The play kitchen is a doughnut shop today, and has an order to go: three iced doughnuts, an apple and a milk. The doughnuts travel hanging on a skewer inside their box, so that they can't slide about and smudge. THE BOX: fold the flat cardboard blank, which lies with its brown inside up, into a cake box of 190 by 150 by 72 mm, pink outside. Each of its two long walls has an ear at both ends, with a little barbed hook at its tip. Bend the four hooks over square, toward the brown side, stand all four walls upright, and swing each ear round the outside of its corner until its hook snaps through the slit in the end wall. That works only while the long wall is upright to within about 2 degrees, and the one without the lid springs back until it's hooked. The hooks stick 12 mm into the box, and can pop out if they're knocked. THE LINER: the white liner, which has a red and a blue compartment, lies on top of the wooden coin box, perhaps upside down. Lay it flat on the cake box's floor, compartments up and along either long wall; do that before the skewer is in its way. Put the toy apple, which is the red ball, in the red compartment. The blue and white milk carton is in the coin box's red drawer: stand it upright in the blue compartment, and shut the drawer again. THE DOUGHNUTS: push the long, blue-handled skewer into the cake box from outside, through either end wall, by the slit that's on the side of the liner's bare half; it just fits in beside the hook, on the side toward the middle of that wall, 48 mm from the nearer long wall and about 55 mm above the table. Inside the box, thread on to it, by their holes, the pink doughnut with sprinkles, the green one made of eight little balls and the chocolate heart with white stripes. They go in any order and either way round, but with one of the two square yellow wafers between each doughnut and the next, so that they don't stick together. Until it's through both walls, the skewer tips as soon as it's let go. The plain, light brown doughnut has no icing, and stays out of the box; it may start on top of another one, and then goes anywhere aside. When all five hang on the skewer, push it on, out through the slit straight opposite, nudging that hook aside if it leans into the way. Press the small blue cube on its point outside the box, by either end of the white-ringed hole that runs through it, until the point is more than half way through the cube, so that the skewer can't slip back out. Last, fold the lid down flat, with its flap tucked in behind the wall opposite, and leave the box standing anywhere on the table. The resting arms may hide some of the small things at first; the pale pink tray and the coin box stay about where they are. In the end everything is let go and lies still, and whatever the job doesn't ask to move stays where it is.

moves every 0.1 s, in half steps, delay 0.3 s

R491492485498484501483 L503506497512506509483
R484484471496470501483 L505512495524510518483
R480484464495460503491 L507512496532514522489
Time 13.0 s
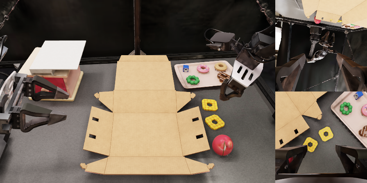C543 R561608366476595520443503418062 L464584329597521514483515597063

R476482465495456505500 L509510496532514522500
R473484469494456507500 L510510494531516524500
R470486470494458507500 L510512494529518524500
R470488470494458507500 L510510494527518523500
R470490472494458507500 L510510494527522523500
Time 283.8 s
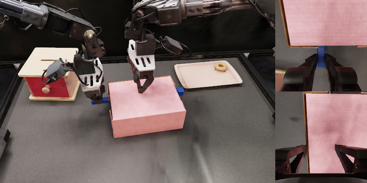C543 R500613377499600500481499598060 L471620368499600500517500401015

R524432502 L497502497
R541440502 L493478496
R561452503 L489456493
R563454503 L492444498
R565458502501500506500 L492444484
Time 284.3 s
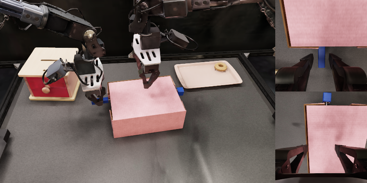C543 R505607376502600501482500598060 L471620368499600500517500401031

R572462499 L491444469
R571466497 L491448461
R572468499 L487458443
R571470497 L481464434
R566472500 L482466432
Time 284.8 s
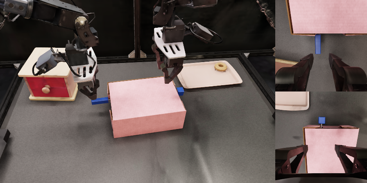C543 R520602376502600501482500598060 L468610365499600500517500401031

R548478499 L488474450
R542482498 L493488471
R537482499 L497496489
R535482500 L499500496
R529484501
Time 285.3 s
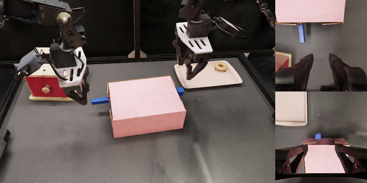C543 R534599375501600501482499598060 L465603353500600500516500401031

R524486502
R520488501
R516488500
R514488501
R514490501
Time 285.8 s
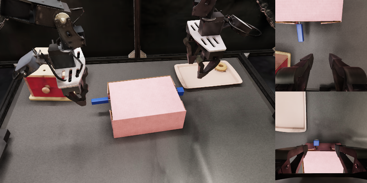C543 R540597375501600501482499598060 L465603352500600500516500401031

R512490503
R512490501
R508492502
R504492501
R501492502
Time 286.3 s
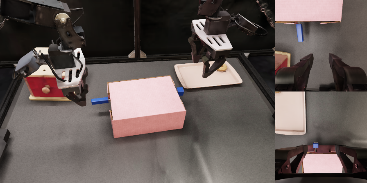C543 R543596375501600501482499598060 L465603352499600500516500401031

R500492502
R500492502
R500492502
R500494502
R498494501
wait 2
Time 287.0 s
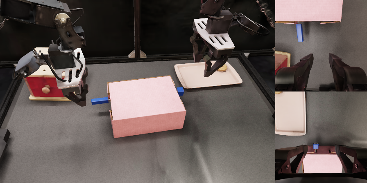C543 R544596375500600501482499598060 L465603352499600500516500401031

hold
hold
hold
hold
hold
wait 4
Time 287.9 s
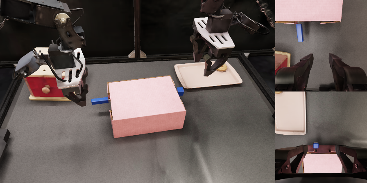C543 R544595375500600501482499598060 L465603352499600500516500401031

hold
hold
hold
hold
hold
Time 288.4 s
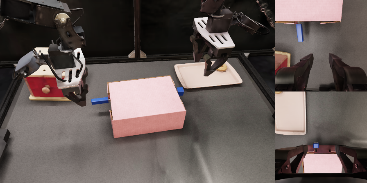C543 R544595375500600501482499598060 L465603352499600500516500401031

done
